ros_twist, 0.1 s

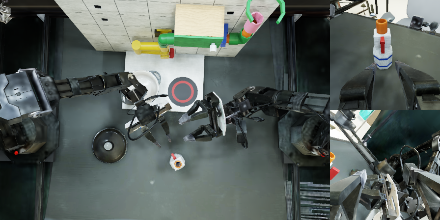R 12 -49 195, -46 88 12, 61 22 76, 67. L -22 12 88, -82 -49 -28, -52 85 2, 30. Camera -2 0 949, 9 1 -100, 1 -100 -1

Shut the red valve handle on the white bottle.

right_twist: {linear: {x: -0.012, y: -0.001, z: -0.005}, angular: {x: 0.00, y: 0.19, z: 0.10}}
right_gripper: {position: 0.068}
left_twist: {linear: {x: 0.000, y: 0.000, z: 0.000}, angular: {x: -0.01, y: 0.01, z: 0.05}}
left_gripper: {position: 0.030}
